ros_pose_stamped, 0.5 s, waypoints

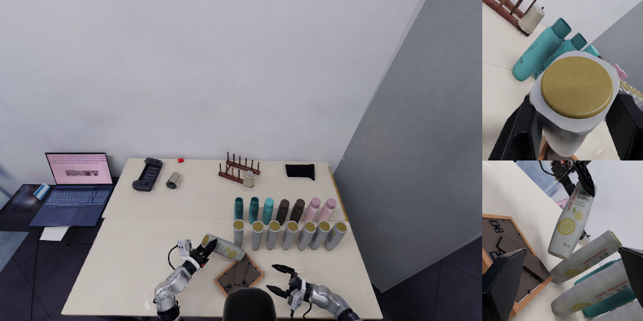R 209 -91 151, 38 93 0, 59 -23 78, 75. L 330 127 182, 81 -58 -11, -34 -62 71, 43. Camera -43 44 1009, 69 -4 -72, -4 -100 2
right_pose: {position: {x: 0.2091, y: -0.0913, z: 0.1505}, orientation: {x: -0.360, y: -0.610, z: -0.698, w: 0.104}}
right_gripper: {position: 0.0749}
left_pose: {position: {x: 0.3297, y: 0.1268, z: 0.1822}, orientation: {x: 0.743, y: 0.063, z: 0.507, w: 0.432}}
left_gripper: {position: 0.0426}

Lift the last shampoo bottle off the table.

right_pose: {position: {x: 0.2089, y: -0.0905, z: 0.1514}, orientation: {x: -0.360, y: -0.610, z: -0.698, w: 0.104}}
right_gripper: {position: 0.0764}
left_pose: {position: {x: 0.3058, y: 0.1103, z: 0.1669}, orientation: {x: 0.659, y: 0.134, z: 0.435, w: 0.598}}
left_gripper: {position: 0.0146}
